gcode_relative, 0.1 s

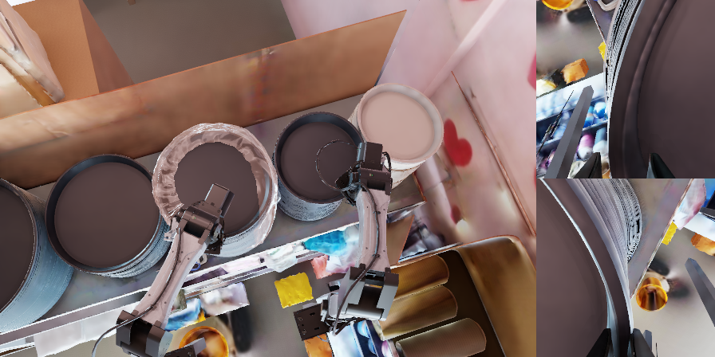R 300 -387 391, 16 -2 -99, -91 -40 -14, 11. L 290 5 405, 4 2 -100, 93 -37 3, 26. Camera 95 -90 1545, 26 -8 -96, -29 -96 0

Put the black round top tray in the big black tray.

T1 G91 G1 X0.0 Y0.0 Z0.0 A0.0 B0.0 C0.0 S0.0
T2 G91 G1 X0.0 Y0.0 Z0.0 A0.0 B0.0 C0.0 S0.0
